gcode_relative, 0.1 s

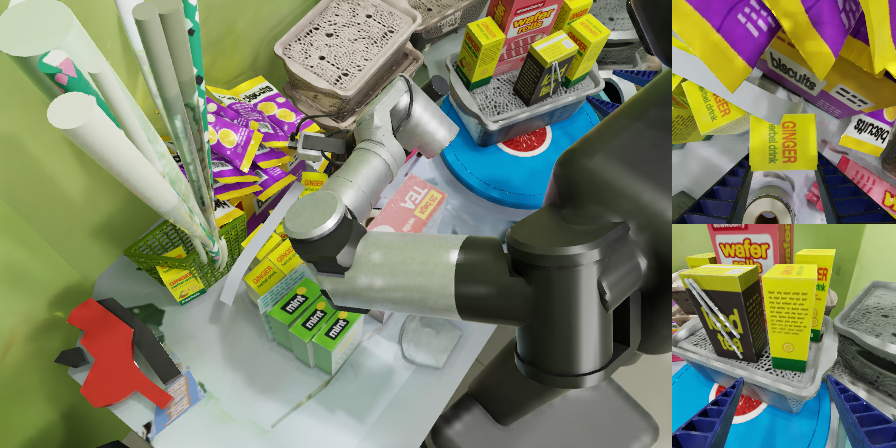R 218 -322 160, 96 8 -26, 8 -100 0, 84. L 417 190 77, 39 38 -84, 71 -70 0, 56. Camera -19 517 1014, 35 -29 -89, -64 -77 0

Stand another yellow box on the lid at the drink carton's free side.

T1 G91 G1 X0.0 Y0.0 Z0.0 A0.0 B0.0 C0.0 S85.2
T2 G91 G1 X-3.1 Y-6.7 Z9.4 A0.0 B0.2 C-4.1 S44.4
